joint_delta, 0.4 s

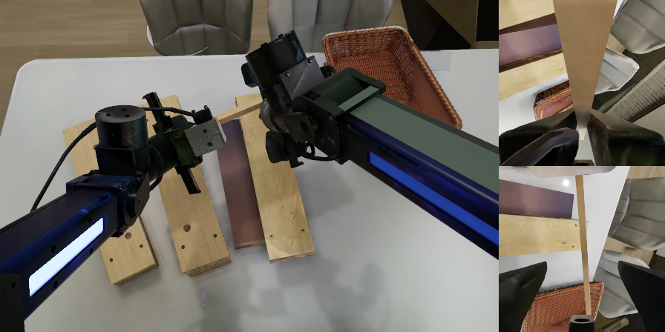R joints 20 113 87 -28 7 101, 478 -75 289, 57 11 -82, 81 13 58, 75. L joints -19 122 69 17 25 63, 493 29 238, 57 -61 -55, 78 19 59, 8. Camera 173 13 800, 38 -8 -92, -21 -98 0

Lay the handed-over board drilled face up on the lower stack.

R487524550438431245501 L572445421513554447492
